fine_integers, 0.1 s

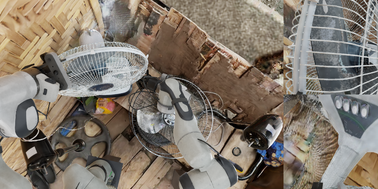R 597 219 224, 27 88 -39, -86 3 -51, 0. L 487 450 632, 50 -14 -85, -75 -56 -35, 47. Camera 330 120 1469, 14 3 -99, 22 -98 0
59727,21894,22445,-16120,11890,4422,25,48672,44959,63172,-25478,14070,-7994,4651

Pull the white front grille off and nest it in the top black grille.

59641,22697,23047,-16085,11711,4547,58,48335,44918,62438,-25534,14129,-7895,4665
